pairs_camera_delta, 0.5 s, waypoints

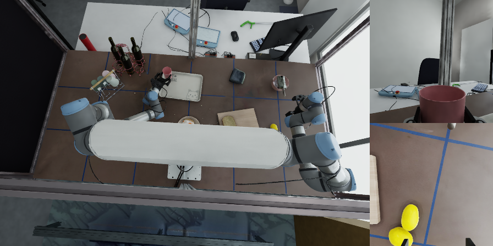R 825 -45 1471, 3 38 93, 99 -15 3, 88. L -152 -432 1654, 54 -82 21, 84 50 -20, 72. Camera 1584, 1 -28 -96

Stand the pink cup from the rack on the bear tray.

L: position x=+13 y=+1 z=+6 rotation rx=+0.1 ry=-3.6 rz=+2.2 grip=-40
